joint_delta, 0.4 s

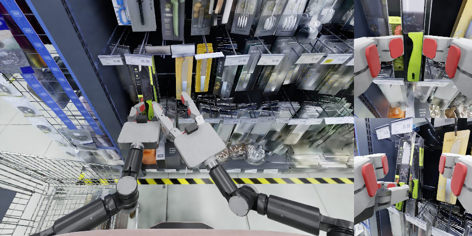R joints -86 98 -152 55 -136 -47 -42, 550 42 989, 85 50 18, 51 -86 1, 106. L joints -88 -108 140 -63 100 53 -100, 641 152 881, 98 -1 -21, -1 -100 -1, 22. Torso joints 43. Base. Camera 80 1 1458, 64 2 -77, 1 -100 -2

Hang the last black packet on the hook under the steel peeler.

L432494473585500479449499 B500500500
